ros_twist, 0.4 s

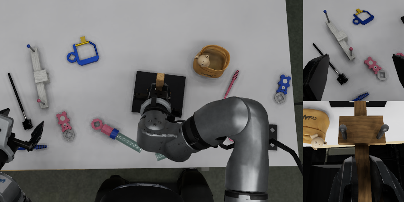R 304 -19 156, 69 -9 -72, 14 99 0, 16. L 235 283 151, 77 -30 -57, -34 -94 3, 80. Camera 109 0 1028, 18 0 -98, -1 -100 0

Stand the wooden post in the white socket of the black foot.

right_twist: {linear: {x: 0.003, y: 0.005, z: 0.010}, angular: {x: 0.03, y: -0.04, z: -0.01}}
right_gripper: {position: 0.029}
left_twist: {linear: {x: 0.031, y: -0.010, z: -0.087}, angular: {x: 0.03, y: 0.36, z: 0.44}}
left_gripper: {position: 0.036}
